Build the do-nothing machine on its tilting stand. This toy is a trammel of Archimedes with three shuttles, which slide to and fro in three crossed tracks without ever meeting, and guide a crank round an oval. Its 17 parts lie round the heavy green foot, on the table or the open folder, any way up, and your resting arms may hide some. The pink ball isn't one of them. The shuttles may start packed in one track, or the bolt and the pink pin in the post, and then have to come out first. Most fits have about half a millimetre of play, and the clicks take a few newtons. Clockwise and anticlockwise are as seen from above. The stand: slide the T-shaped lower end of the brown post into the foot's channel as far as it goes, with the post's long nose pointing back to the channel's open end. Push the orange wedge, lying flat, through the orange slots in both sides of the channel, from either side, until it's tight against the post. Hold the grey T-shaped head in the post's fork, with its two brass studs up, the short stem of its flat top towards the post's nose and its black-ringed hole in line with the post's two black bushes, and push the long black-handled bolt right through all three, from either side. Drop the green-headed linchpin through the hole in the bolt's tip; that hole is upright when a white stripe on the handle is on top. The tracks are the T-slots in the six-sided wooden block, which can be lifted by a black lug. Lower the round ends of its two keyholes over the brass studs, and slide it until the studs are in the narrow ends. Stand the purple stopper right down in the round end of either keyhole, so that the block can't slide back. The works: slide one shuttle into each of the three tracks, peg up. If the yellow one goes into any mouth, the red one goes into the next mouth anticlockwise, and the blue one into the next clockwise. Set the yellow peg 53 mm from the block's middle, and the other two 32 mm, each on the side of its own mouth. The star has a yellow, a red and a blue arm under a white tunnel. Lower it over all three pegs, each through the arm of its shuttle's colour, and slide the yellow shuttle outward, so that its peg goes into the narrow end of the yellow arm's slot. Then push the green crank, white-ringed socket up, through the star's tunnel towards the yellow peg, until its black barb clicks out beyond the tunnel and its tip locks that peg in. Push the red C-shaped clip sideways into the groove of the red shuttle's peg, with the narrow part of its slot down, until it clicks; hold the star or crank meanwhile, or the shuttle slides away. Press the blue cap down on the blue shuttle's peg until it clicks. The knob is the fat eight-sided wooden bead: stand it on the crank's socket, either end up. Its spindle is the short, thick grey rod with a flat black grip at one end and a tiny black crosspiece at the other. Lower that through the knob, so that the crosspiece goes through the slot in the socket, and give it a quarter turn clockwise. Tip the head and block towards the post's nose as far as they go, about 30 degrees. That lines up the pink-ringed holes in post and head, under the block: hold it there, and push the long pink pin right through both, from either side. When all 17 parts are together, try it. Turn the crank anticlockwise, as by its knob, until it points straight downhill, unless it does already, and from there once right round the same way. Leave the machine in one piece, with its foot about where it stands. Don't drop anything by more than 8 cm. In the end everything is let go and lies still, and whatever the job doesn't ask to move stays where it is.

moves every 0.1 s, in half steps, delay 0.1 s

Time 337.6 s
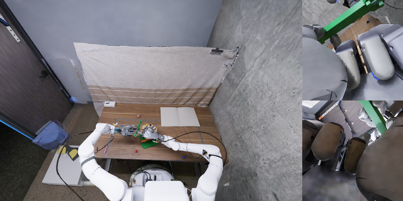C548 R475748380421544543543590488034e614725323 L474750390589456490543589488011e405697312

R484504504
R488502502
R488502502
R487504505
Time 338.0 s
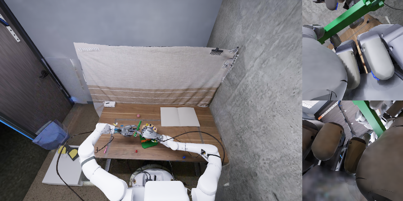C548 R473749381421544543543590488034e612726324 L474750390589456490543589488011e405697312

R485504506
R489502501
R494498497
R496498497
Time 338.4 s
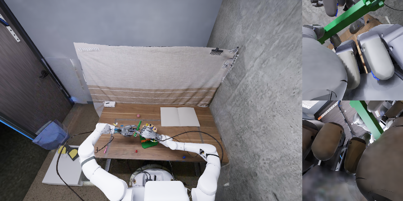C548 R472750382421544542543590488034e610726325 L474750390589456490543589488011e405697312

R497498499
hold
R497498499
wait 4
R500500500500500500467
R500500500500500500467
R500500500500500500492
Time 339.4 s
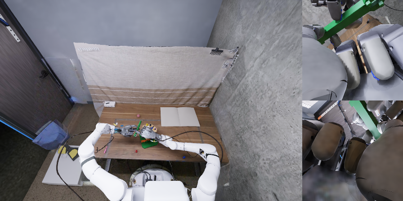C548 R471750382420543542543590489011e610726325 L474750390589456490543589488011e405697312

R500498500500500500492
R500498500500500500492
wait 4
L500500500500500500527
L500500500500500500527
L500500500500500500519
hold
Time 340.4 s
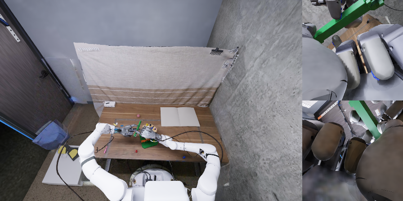C548 R471750381420543542543590489011e610726325 L474750390589456490543589488033e405697312

hold
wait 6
Le491528487
Le484556479
L499494503e487570475
